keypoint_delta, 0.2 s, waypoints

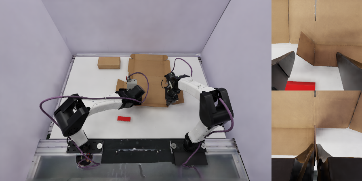R 228 803 379, 0 99 10, 100 1 -7, 2. L -26 781 393, 3 75 66, 100 -1 -3, 87. Camera 853, 1 86 51, 100 -1 0

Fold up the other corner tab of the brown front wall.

R505500505501501474492502475 L498513493491500503500498499
